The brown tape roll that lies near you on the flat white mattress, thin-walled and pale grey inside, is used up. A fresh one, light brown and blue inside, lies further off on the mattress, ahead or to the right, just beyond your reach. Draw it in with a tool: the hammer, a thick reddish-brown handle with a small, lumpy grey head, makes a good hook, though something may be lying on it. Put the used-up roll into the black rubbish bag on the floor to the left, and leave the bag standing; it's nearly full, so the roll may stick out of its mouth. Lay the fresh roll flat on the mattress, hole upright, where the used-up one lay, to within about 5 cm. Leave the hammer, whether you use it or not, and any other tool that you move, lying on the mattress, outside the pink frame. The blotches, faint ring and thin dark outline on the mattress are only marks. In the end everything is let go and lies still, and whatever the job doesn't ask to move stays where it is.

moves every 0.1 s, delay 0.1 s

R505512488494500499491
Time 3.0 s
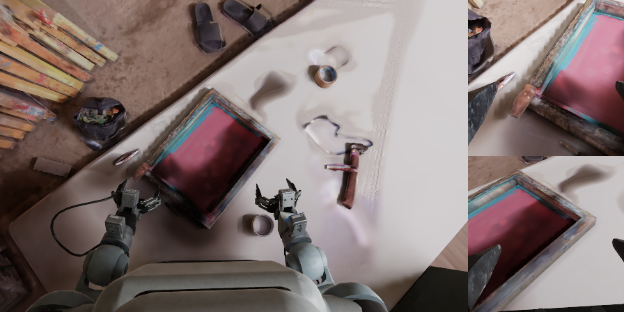C575 R549740293484557580598501519102e582665151 L447743292511559580599500487102e422666149

R509523476488500497491
R513531468484500496482
R515533465483500496486
R517536462482499495478e515495504
R518539460480499495484e517499508
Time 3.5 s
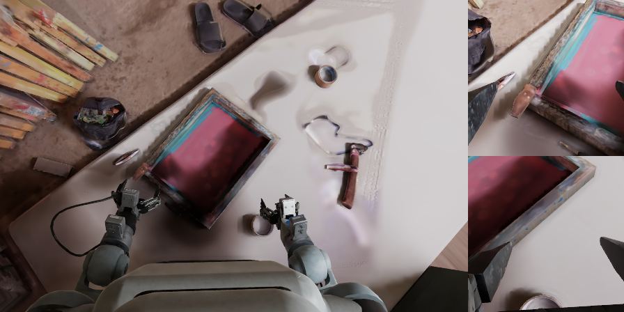C575 R553754279487576563598501519081e585663150 L447743292511559580599500487102e422666149

R516538461481499495479
R515535465482500495486
R513531468484500496483
R511527473487498496489
R506516484493498497493e537495530
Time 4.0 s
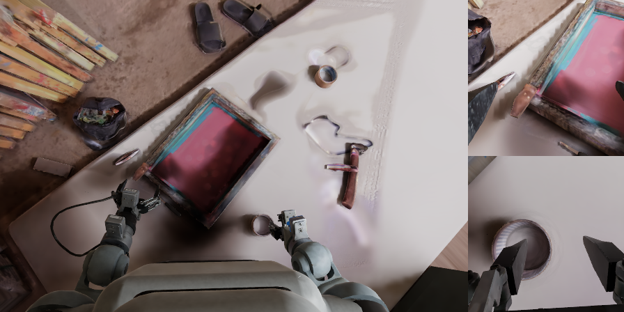C575 R561771260493593535598501518052e599662158 L447743292511559580599500487102e422666149

R501505496498498499500e515498513
hold
hold
hold
hold
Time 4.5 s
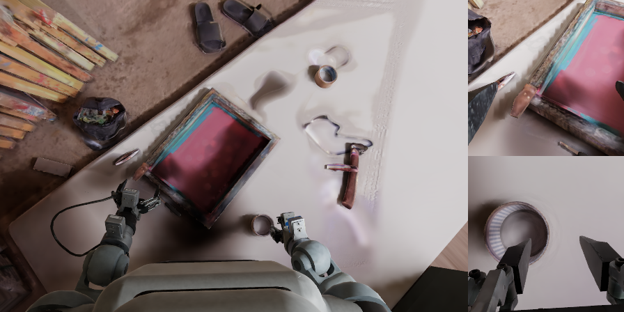C575 R561774257494595531598500520048e607661165 L447743292511559580599500487102e422666149

R497511501
R494521502
R493527504e503515520
R494528506e507514525
R499525507
R499522505
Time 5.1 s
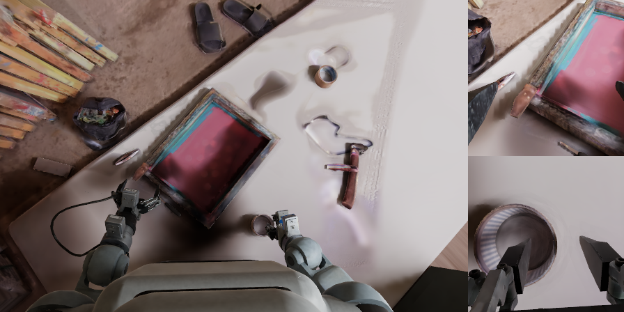C575 R559784260493595531598500520048e608666171 L447743292511559580599500487102e422666149

R499513503e503506512
R498505501e505502509
hold
hold
hold
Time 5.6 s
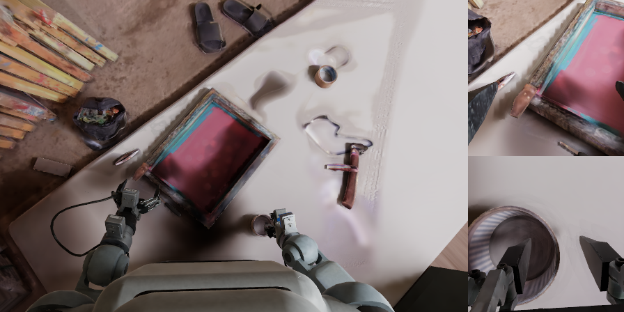C575 R559789261493595531598500520048e609669175 L447743292511559580599500487102e422666149

hold
R501500500500500500460
R500500500500500500460
R500500500500500500464
R500500500500500500482
hold
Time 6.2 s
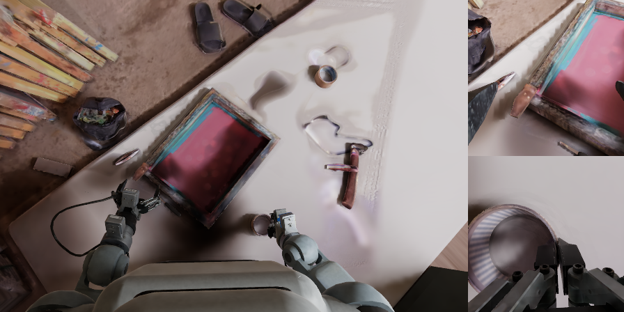C575 R559789261494595531598500520004e609669175 L447743292511559580599500487102e421665149

hold
hold
R498487501 L501500501501504501500
R496475502500501501497 L502501502503508501500
R487462509500501504497 L500502503504510502500
R481456513500501505497e517490511 L499503502503510502500
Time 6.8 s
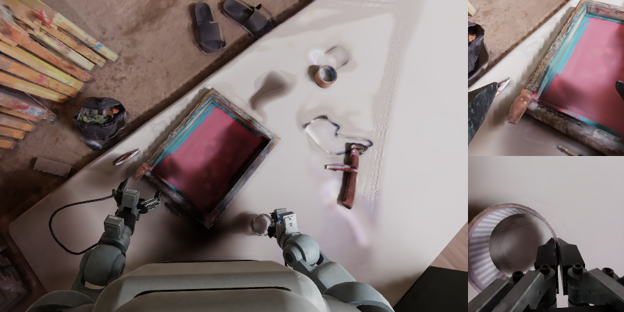C575 R557783261493595530598502519004e610668175 L448743292517557581598501479102e417665150

R469459521501502507497e512500518 L500503503504512503500
R459465525501501508497 L500503504505513503500
R449476529500502509497 L500504504504513503500
R446483532500503509497e491529536 L500503504504513503500
R445488534501502509497 L500502504505514503500
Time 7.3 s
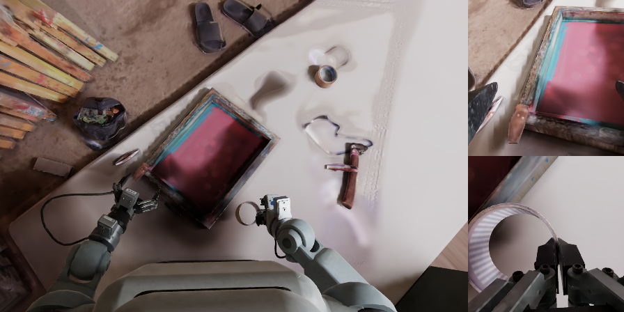C575 R539767272482594530598514514004e610672184 L450744294533551579591506458102e406664156

R444491533501502509497 L499504504505514503500
R444493531500502509497e475531535 L499504504505514503500
R445492532500502509497e474528537 L500504504505514503500
R446492533500502508497 L501504504505514503500
R445492532499503508497 L501504504504513503500
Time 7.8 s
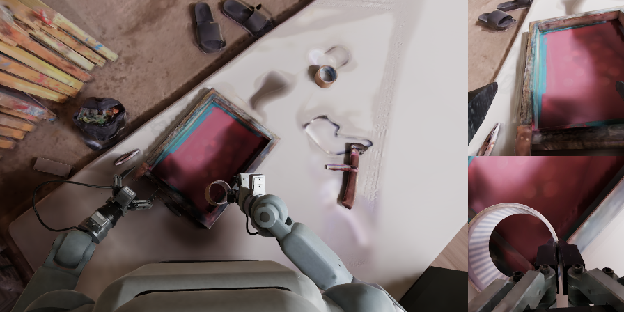C575 R512763288469590531595530510004e599687201 L451744296551545573576515437102e396664165

R445493532499503509497e470519537 L501504504504513503500
R446493532500503509497e476514542 L502504504505514502500
R449494532500502507497 L501504503504512502500
R447493529499502508497 L500504503503510503500
R456494525499502507497e479505533 L501503502503510502500
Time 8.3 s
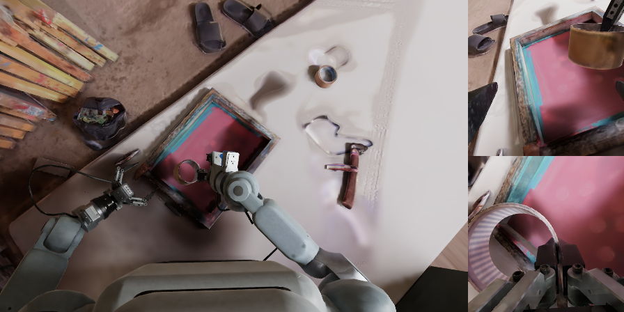C575 R485759305457584532590544504004e584696217 L452745298566542563559524423102e390665175

R464496520500501506497e489500534 L501503502503509502500
R482498512 L499503502502505501500
R493499503
hold
R498499499
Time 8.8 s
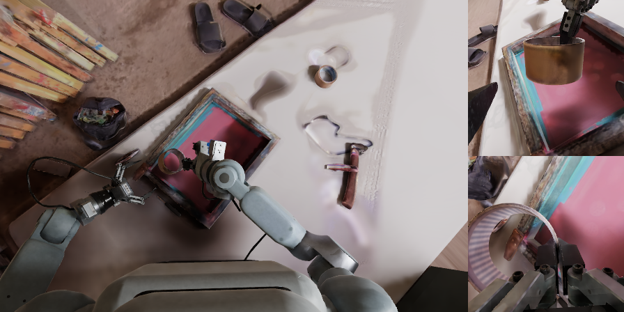C575 R474758312452581533587550503004e578698227 L452746298571540558551528419102e388667180

R498499499
R498499500
hold
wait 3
L509505507500499501500
L517509515
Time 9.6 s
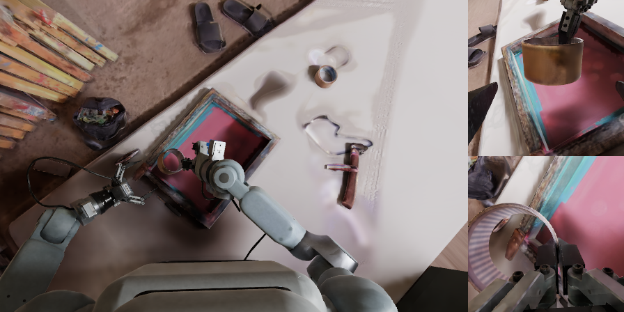C575 R473757312452581533587550503004e578698227 L453747299571541558551528418102e388668181

L523510520
L522512522500499501500
L521512521
L522510519
L518510517
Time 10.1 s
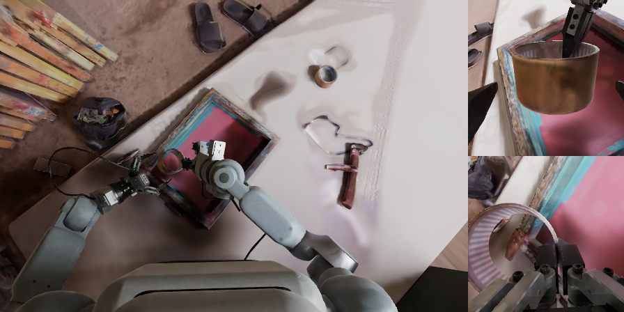C575 R473757312452581533587550503004e578698227 L464752307570542558551528419102e394677187

L515509515
L508505509500500500466
L502502503500500499466
L500501500500500500476
L499501501500499500486
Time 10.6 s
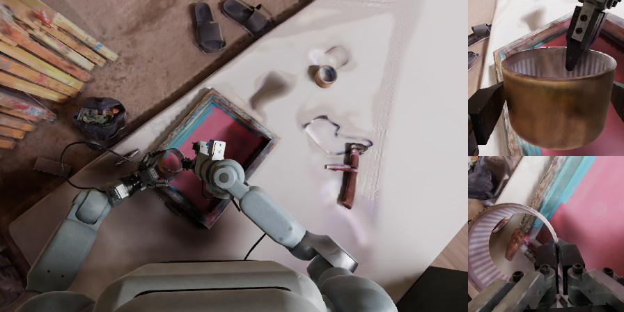C575 R473757312452581533587550503004e578698228 L469755312570542558550528418083e398681191

L499501501500499500486
L500501501500499500486
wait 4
R500499499500500500525
R500499499500500500525
R501501500500500500519
R502503500500501499506
R502502500
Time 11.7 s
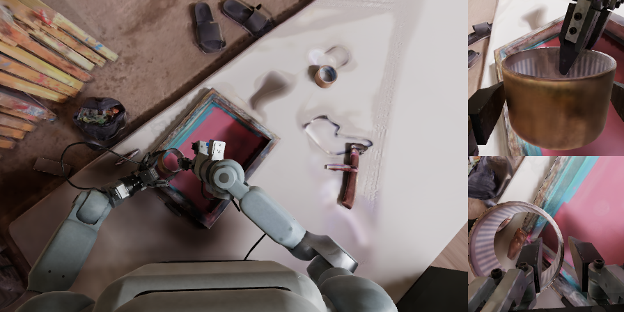C575 R473757312451581533586550503027e578698227 L469755312570542558551528419083e398682191

hold
hold
R507489496 L499499500
R514479492 L498499501
R527476494500497499500e536486508 L490499504497497501490
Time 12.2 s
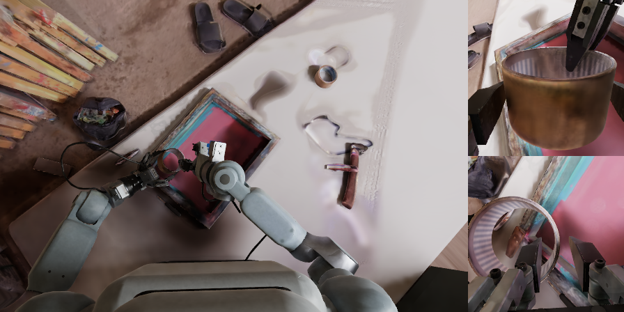C575 R475755310452582532587550503028e580697227 L468755312570542559551528419083e398681191

R535478495501494498500e547479516 L482499508494494501490
R550488503503490494500 L469495515491490502490
R553496501502486494500 L460494519488486502490
R562504507503486493506e555459520 L453491523487484503490
R564507509503485492506e561442534 L451491523486483503490
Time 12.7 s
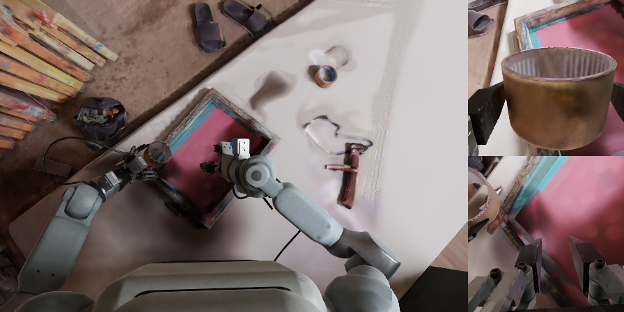C575 R496749307452584525588544518029e602685232 L454755319557554562565517426083e396680191

R566510508502484490506 L450489526487483503490
R566511508502484490500 L450489527487483503490
R567511508503483491500e535431531 L449493527487482503490
R568511507502483491500e526436525 L448495528487482503490
R569511508502484490506 L448500528486482503490
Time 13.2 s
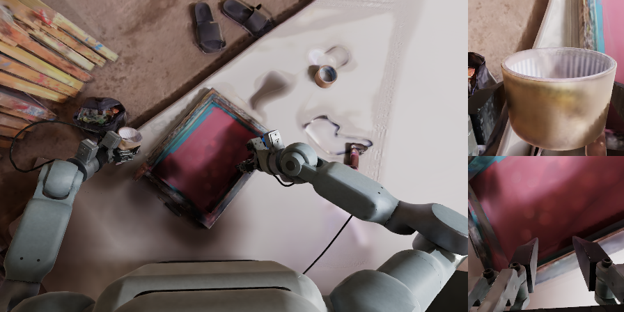C575 R527754308458590514583532547035e626654246 L428754330532574559586503449083e392679200

R568511508502485491505 L447502528486482503490
R568511507502485491506 L449505527486482503490
R568511508502485491500 L437515520482482506490e435415577
R566510507502485492505e505478502 L433521516482482507490e460431573
R566510508502485492500e504479503 L428521516484483508490e480448565
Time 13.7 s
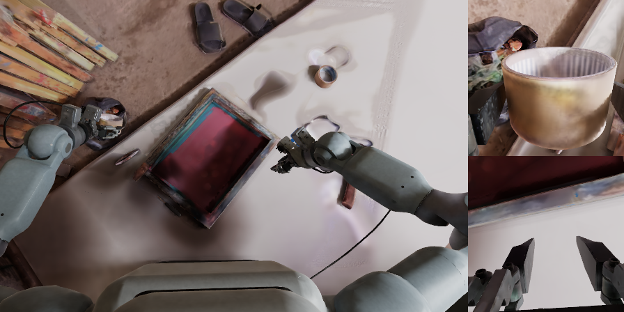C575 R560760309469595505568519571042e632637249 L410755344516587547597495475083e377664224

R568510507501485491500 L443517514490489506490e496473544
R567510507502485491500 L464514511495495504490
R567510507502485492505 L486511504497498501490
R567509506501485492505 L496504500
R567509507502485491506 Le496489506
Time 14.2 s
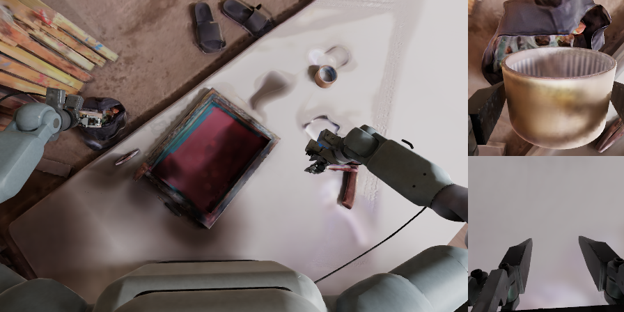C575 R593765311481598500544508589047e633630250 L391762350504593537599500489083e375653242

R566509506502485492500 Le496486507
R564510505501486492500 L496500499
R565510506502486492500e500506498 L498500499
R552508505502487494500e500507498
R544506503501491495500 Le497488506
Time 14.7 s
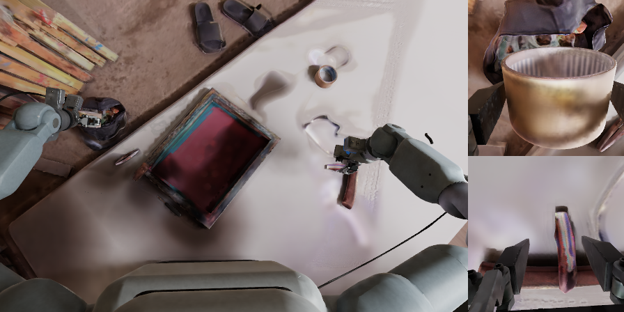C575 R625770313495600499517501599052e633630251 L391762350504593537599500489083e374650243

R525503502501496497500 Le497488506
R508501501 L496500500
hold
hold
hold
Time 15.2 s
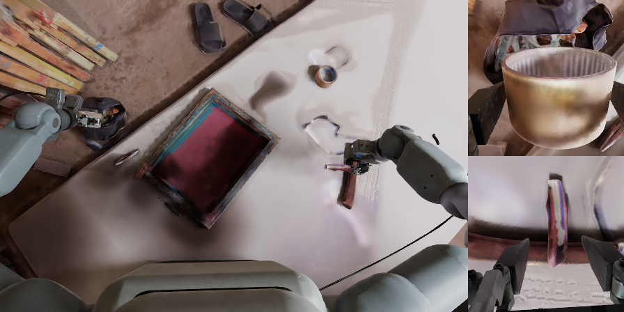C575 R634771313499600500512500599052e633631251 L391762350504593537599500489083e374648244

hold
hold
hold
hold
hold
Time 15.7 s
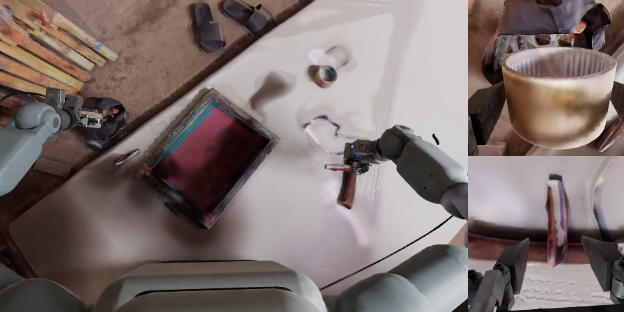C575 R634771313499600500511500599052e633631251 L391762350504593537599500489083e374648245

hold
L500502501
L500504503
L502506505
L504507505
L503507504e502495511
L502506503e501492511
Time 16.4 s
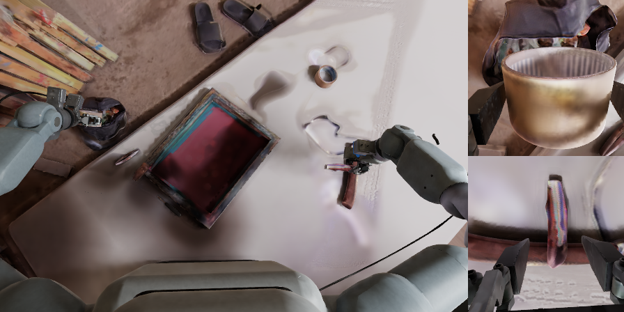C575 R634771313499600500511500599052e633631251 L391765351504593537599500490083e375649247

L501506503
L502507503
L504507503
L503507503
L503508503e503497509
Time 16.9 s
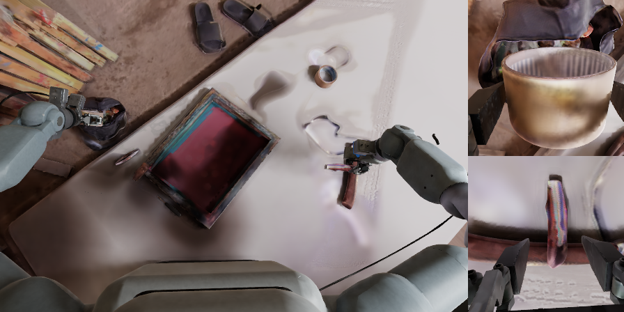C575 R634771313499600500511500599052e633631251 L390768353504593537599500490083e376648250

L503508503e503496510
L502508502
L503505501
L503505500
L503507501
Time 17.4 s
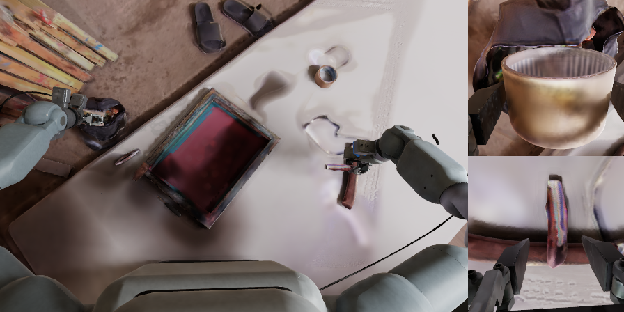C575 R634771313499600500511500599052e633631251 L391770354504593537599500490083e378647254

L503509502
L503509502e504498509
L503509502e504497510
L502508502
L502508502
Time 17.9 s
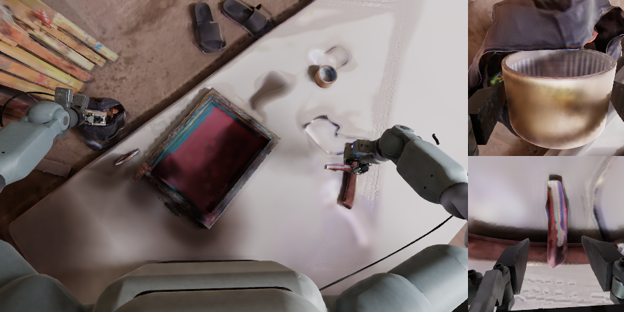C575 R634771313499600500511500599052e633631251 L391774356504593537599500490083e380648257

L502508502
L502509502
L500500500
L500500500
hold
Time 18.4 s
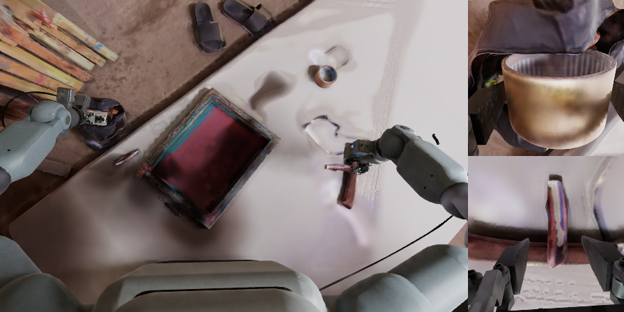C575 R634771313499600500511500599052e633631251 L391776357504593537599500490083e382649259

L502502500
L503502500
L504502499
L504501499
L503501499
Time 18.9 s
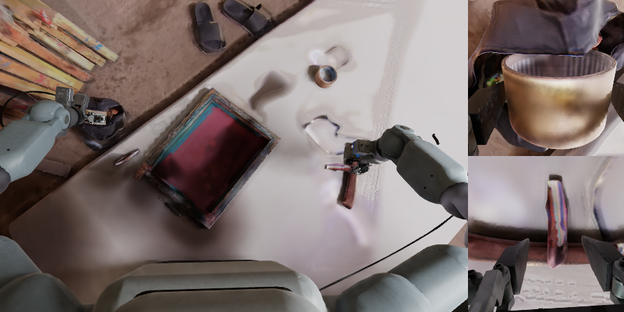C575 R634771313499600500511500599052e633631251 L390776357504593537599500489083e382649259

hold
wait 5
L501502500
L503504500
L503506502
L500507503
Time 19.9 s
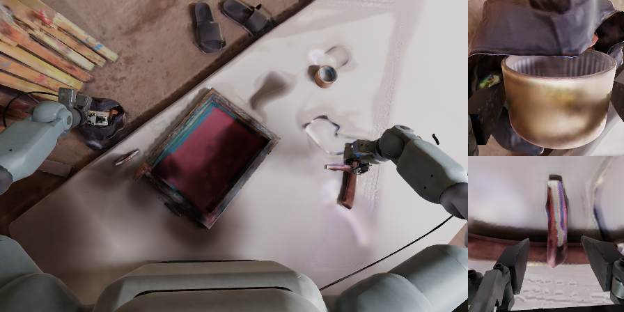C575 R634771313499600500511500599052e633631251 L392777357504593537599500489083e382650259

L499507503
L499508501
L499505500
L499502499
Le500495503
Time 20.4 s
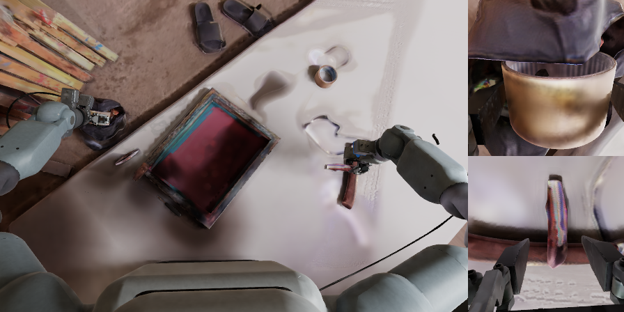C575 R634771313499600500511500599052e633631251 L392780358504593537599500489083e385652261

Le500495504
hold
hold
hold
hold
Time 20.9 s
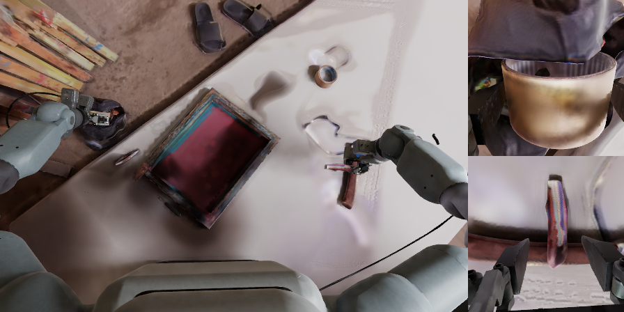C575 R634771313499600500511500599052e633631251 L392780358504593537599500489083e385651262

L500500500500499500514
L500500501501499500514
L500500501501500500511
hold
hold
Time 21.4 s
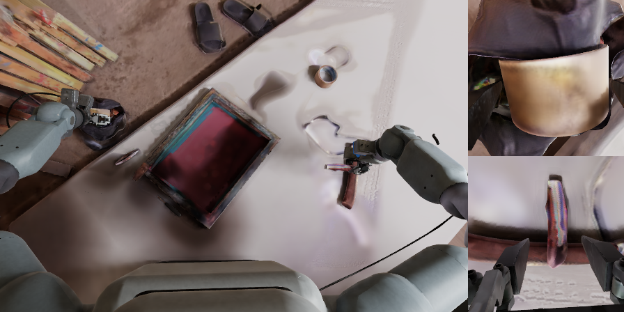C575 R634771313499600500511500599052e633631251 L392780358504593537599500490095e384650261

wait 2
L499489495
L499477490
L499464487
L504457486
L506453481
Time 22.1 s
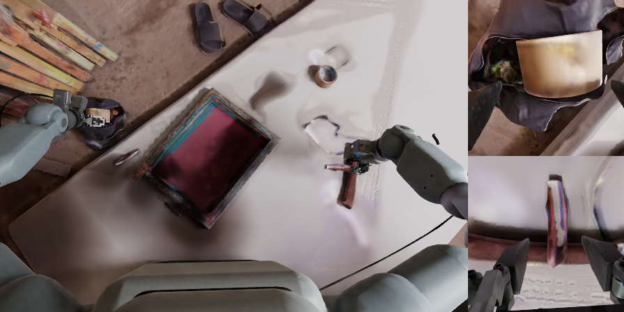C575 R634771313499600500511500599052e633631251 L390770353503593537600501490096e377644255

L507451477
L508456478
L508462481
L507479490
L504492499
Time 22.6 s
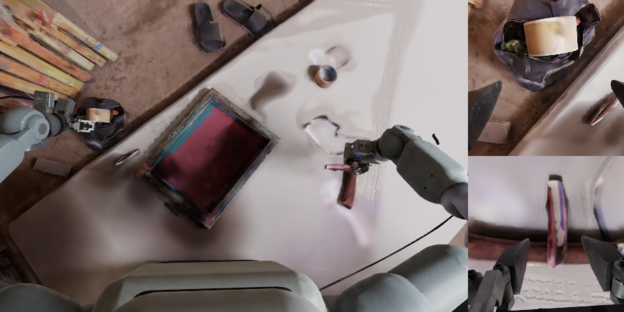C575 R634771313499600500511500599052e633631251 L390750341504593537600500490096e367631241

L503498502
L501498502
L501498502
L501499502
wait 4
R501512501500501500500
R502524502500502500500
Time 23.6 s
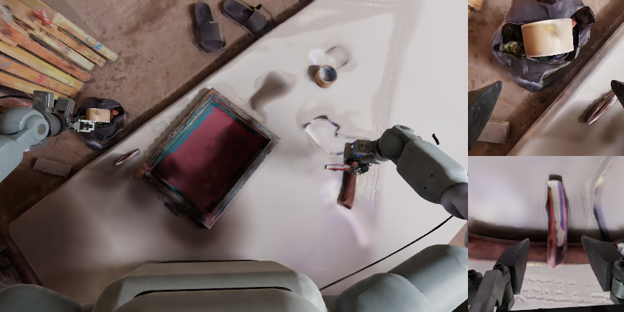C575 R634772313499600501512500599052e632632252 L391749341504593537599500490096e366631240

R502532501499502499500
R503533501499502499500
R503528500
R503524500
R502517500
